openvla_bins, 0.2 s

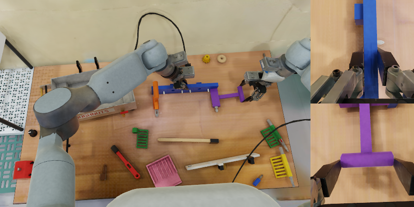R 372 -42 1008, -34 39 86, -6 -92 39, 72. L 138 -71 1029, 50 30 81, 6 92 -38, 16. Camera 965, 0 -38 -92

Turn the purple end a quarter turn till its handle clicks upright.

125 126 120 130 146 121 78 128 128 128 128 128 128 0
